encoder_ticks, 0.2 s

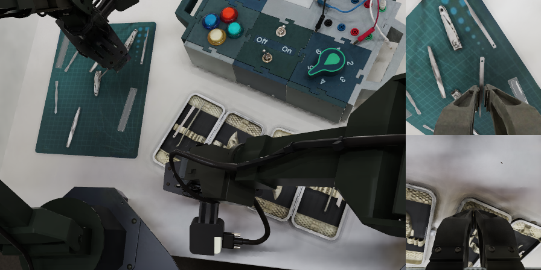R joints 75 32 19 -7 35 -97, 112 106 15, 5 6 -100, 3 100 6, 0. L joints 5 19 32 -1 37 45, 344 319 55, 1 0 -100, -65 -76 -1, 4. Camera -4 -1 712, 28 19 -94, 5 -98 -18
2904,2413,2262,1967,2447,945,0,2101,2263,2416,2040,2465,2563,4

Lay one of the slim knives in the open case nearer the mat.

2904,2422,2263,1965,2447,949,0,2101,2260,2417,2041,2466,2561,1
